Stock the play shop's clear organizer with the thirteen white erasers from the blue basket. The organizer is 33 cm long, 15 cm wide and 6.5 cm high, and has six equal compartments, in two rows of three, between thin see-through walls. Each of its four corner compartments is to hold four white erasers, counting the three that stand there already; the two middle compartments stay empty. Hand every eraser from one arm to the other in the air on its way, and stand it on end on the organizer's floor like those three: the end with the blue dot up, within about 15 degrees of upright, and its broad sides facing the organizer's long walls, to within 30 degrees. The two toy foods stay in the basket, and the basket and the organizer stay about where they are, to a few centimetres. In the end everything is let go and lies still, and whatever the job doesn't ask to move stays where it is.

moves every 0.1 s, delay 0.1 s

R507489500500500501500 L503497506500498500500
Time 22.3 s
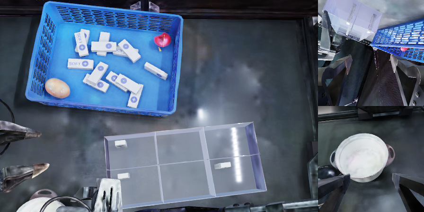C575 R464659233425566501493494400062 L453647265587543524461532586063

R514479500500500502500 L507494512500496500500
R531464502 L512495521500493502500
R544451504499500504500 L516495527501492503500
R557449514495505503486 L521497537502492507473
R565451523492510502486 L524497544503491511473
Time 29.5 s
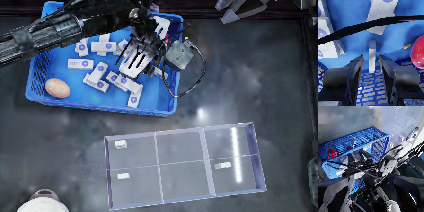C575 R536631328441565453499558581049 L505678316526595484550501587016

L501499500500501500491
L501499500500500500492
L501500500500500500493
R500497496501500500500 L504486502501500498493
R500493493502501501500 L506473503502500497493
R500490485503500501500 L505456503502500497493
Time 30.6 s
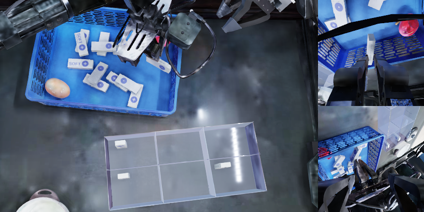C575 R536629322440566455499556583049 L507654316534591478543505590003

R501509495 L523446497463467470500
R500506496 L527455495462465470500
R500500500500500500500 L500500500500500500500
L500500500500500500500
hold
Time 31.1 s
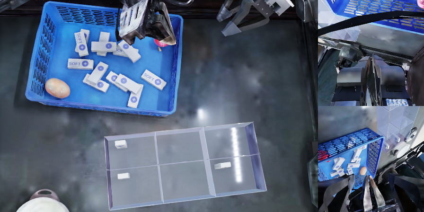C575 R536630321440566454500557582049 L513640317566568468517528594000

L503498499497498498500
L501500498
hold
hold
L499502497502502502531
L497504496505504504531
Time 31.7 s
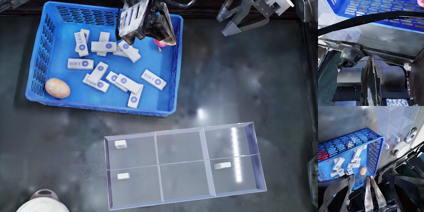C575 R536630321440566454500557582049 L514639317567567468516529594004

L493516492512511511523
L491524487517516517505
L490540483524523524500
L488550483529528528500
L488557486528528526500
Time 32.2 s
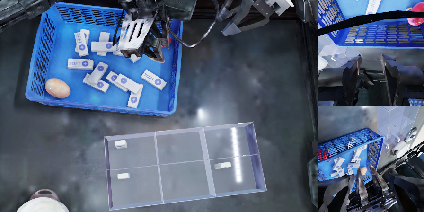C575 R536630321440566454500557582049 L509653313537589475534512593030

L489557488525526523500
L494550494515516514500
L496544500508508507500
L497532503503502503500
L497523502
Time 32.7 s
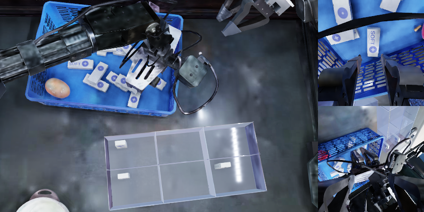C575 R536630321440566454500557582049 L506673309514598489553502585030

L498514500
L499510500
L499506499
L499503499
L499502499
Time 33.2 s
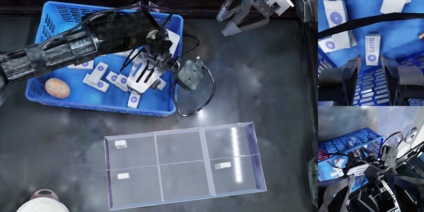C575 R536630321440566454500557582049 L506677310513599489552502585030

L499502499
L499502499
L499501499
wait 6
L500502500
L500505500
L500506500
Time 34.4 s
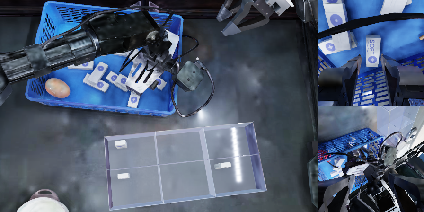C575 R536630321440566454500557582049 L506678310513599489553502585030

L500508500
L500508500
L500508500
L500508500
L500508500
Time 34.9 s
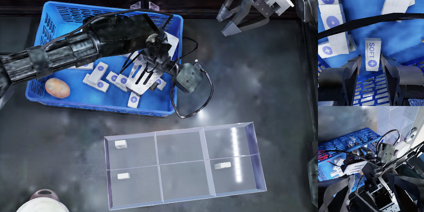C575 R536630321440566454500557582049 L506681310513599490553502585030

L500500500
L500500500
hold
L500499500
hold
hold
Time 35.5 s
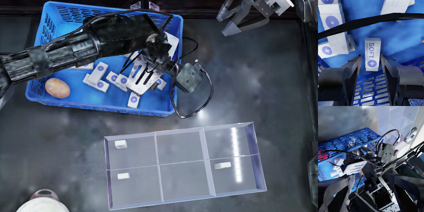C575 R536630321440566454500557582049 L506681310513599489553502585030

L502499501
L502499501
L501499501500500499470
L501498501501500499470
L501498501500500499479
